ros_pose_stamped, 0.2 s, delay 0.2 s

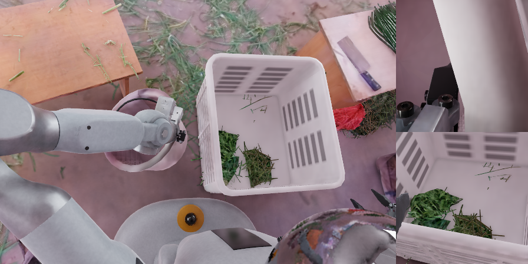R 147 -490 522, 81 29 -50, 26 -96 -13, 92. L 382 43 353, 17 -37 -91, -36 -88 30, 23. Camera 146 201 1307, 24 -22 -94, -6 -97 22
right_pose: {position: {x: 0.1467, y: -0.4897, z: 0.5225}, orientation: {x: -0.863, y: -0.080, z: -0.483, w: 0.122}}
right_gripper: {position: 0.0922}
left_pose: {position: {x: 0.3825, y: 0.0433, z: 0.3530}, orientation: {x: 0.964, y: -0.166, z: 0.116, w: 0.173}}
left_gripper: {position: 0.0227}

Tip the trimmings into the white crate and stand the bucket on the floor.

right_pose: {position: {x: 0.1467, y: -0.4895, z: 0.5225}, orientation: {x: -0.864, y: -0.080, z: -0.483, w: 0.122}}
left_pose: {position: {x: 0.3809, y: 0.0629, z: 0.3008}, orientation: {x: 0.969, y: -0.193, z: 0.126, w: 0.089}}
left_gripper: {position: 0.0000}
